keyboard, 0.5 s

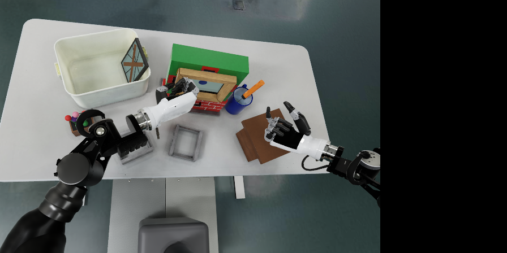R 355 524 252, -25 -19 95, -35 93 10, 49, tips -67 114 177, -73 181 191, -67 123 143, -86 121 132, -107 126 124. L 82 566 310, 8 49 87, 100 -2 -8, 18, tips 31 116 190, 33 172 200, 40 128 150, 61 130 141, 82 136 135. Camera 748, 19 93 31, 98 -20 0

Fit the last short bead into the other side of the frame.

R> z2 L> s6 x18
